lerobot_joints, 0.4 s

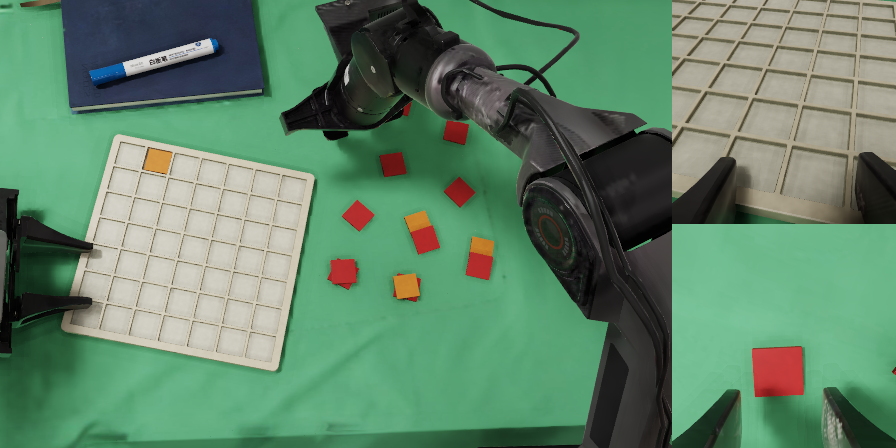R joints 25 121 -77 -5 40 9, 394 -128 37, 18 6 -98, 34 -94 0, 35. L joints 12 137 -36 97 -69 8, 227 146 16, 3 -93 -36, -100 -4 1, 50. Camera 2 -6 865, 31 -12 -94, -4 -99 11
{"right_j1.pos": 25.5, "right_j2.pos": 121.0, "right_j3.pos": -77.3, "right_j4.pos": -5.2, "right_j5.pos": 39.6, "right_j6.pos": 8.9, "right_grip.pos": 35, "left_j1.pos": 12.4, "left_j2.pos": 137.3, "left_j3.pos": -36.0, "left_j4.pos": 97.5, "left_j5.pos": -68.6, "left_j6.pos": 7.8, "left_grip.pos": 50}

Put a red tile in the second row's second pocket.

{"right_j1.pos": 25.1, "right_j2.pos": 121.4, "right_j3.pos": -77.4, "right_j4.pos": -5.1, "right_j5.pos": 38.3, "right_j6.pos": 7.6, "right_grip.pos": 34, "left_j1.pos": 12.8, "left_j2.pos": 138.2, "left_j3.pos": -36.6, "left_j4.pos": 96.5, "left_j5.pos": -62.1, "left_j6.pos": 8.1, "left_grip.pos": 50}
